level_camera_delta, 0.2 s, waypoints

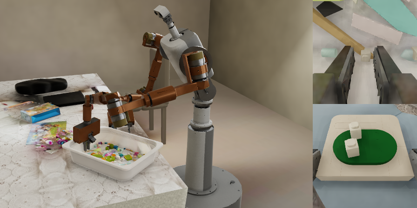R -195 850 1816, 20 57 -80, -97 0 -24, 63. L -372 841 1619, -9 99 7, -54 0 -84, 13. Base. Camera 871, 0 34 94, 100 0 0

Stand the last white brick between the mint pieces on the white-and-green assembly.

R500500500500500500494 L501504499500500500501 B500500500
